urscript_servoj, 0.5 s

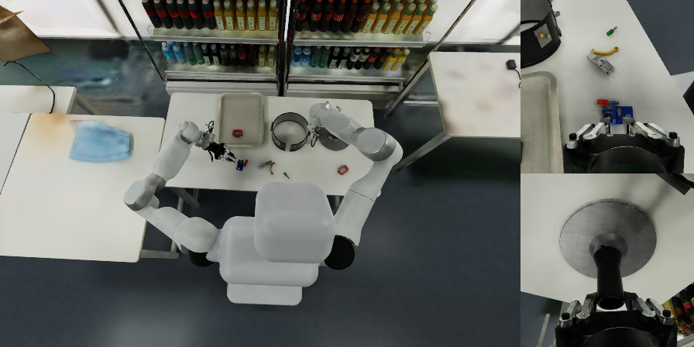R joints -132 -65 65 74 5 -22 -61, 638 -366 111, 27 -54 -79, 89 45 0, 40. L joints 12 -37 29 -79 -19 0 79, 456 185 51, -14 -62 -77, -98 22 0, 20. Camera -42 17 1303, 32 2 -95, 3 -100 -1
servoj([-2.3121, -1.1411, 1.1376, 1.2909, 0.0816, -0.3775, -1.0716]) # right
rq_move(141) # right
servoj([0.2014, -0.6410, 0.5020, -1.3716, -0.3352, 0.0060, 1.3766]) # left
rq_move(198) # left

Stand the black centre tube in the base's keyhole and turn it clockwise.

servoj([-2.3659, -1.1841, 1.1626, 1.1864, 0.1464, -0.4307, -1.1291]) # right
rq_move(255) # right
rq_move(202) # left
